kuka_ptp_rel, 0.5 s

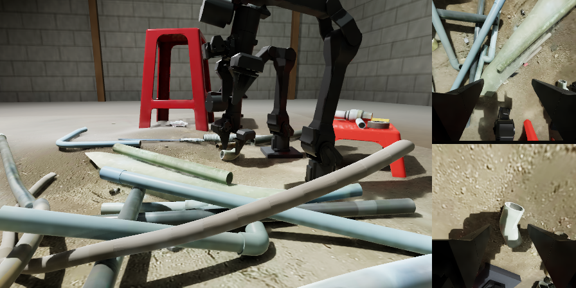R joints 28 87 49 -52 4 -8, 216 -93 48, 5 -6 -100, 59 -80 7, 64. L joints 10 80 90 -87 0 -1, 252 238 254, 21 4 -98, 18 -98 0, 85. Camera 310 861 284, -4 -98 -22, -100 4 0

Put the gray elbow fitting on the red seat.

R: PTP_REL {A1 0.04, A2 1.34, A3 -2.22, A4 3.62, A5 0.09, A6 0.07}
R: GRIP(21.2)
L: GRIP(85.6)
